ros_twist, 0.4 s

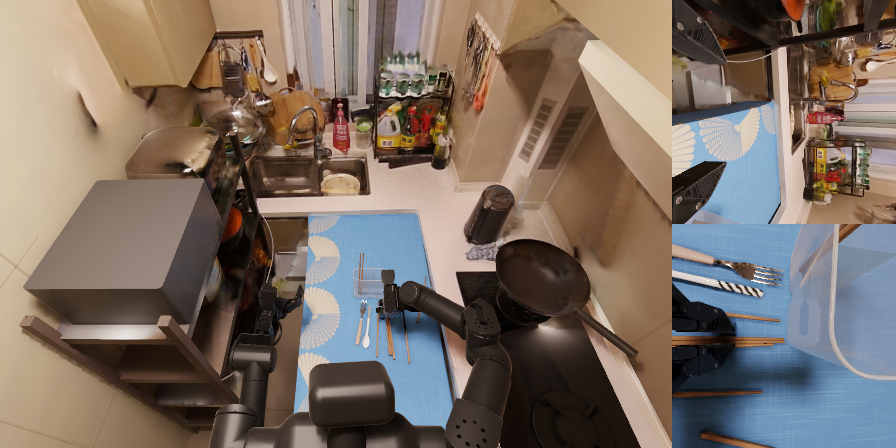R 535 -160 16, 24 1 -97, 3 -100 0, 14. L 584 220 190, 95 -15 -28, -15 -99 1, 108. Camera -106 -5 1306, 66 3 -75, 2 -100 -3

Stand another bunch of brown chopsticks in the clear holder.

right_twist: {linear: {x: -0.008, y: -0.004, z: 0.027}, angular: {x: -0.01, y: 0.01, z: 0.00}}
right_gripper: {position: 0.000}
left_twist: {linear: {x: 0.000, y: 0.000, z: 0.000}, angular: {x: 0.00, y: 0.00, z: 0.00}}
left_gripper: {position: 0.108}
